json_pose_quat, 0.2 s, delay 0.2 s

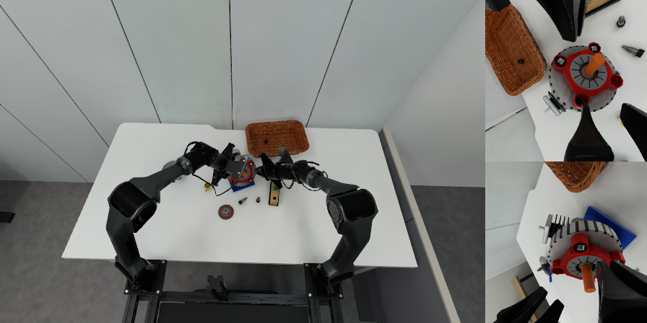R 381 -85 139, 42 59 -69, -49 -49 -72, 8. L 368 30 175, 32 -29 -90, -83 37 -41, 40. Camera -117 -13 1014, 52 -1 -85, 2 -100 2
{"right": {"position": [0.381, -0.085, 0.139], "rotation": [0.382, -0.859, 0.326, -0.098], "gripper": 0.008}, "left": {"position": [0.368, 0.030, 0.175], "rotation": [0.059, -0.519, 0.826, -0.214], "gripper": 0.040}}

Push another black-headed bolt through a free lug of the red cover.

{"right": {"position": [0.329, -0.119, 0.120], "rotation": [0.232, -0.914, 0.179, -0.281], "gripper": 0.018}, "left": {"position": [0.317, 0.025, 0.125], "rotation": [-0.023, -0.756, 0.583, -0.297], "gripper": 0.033}}
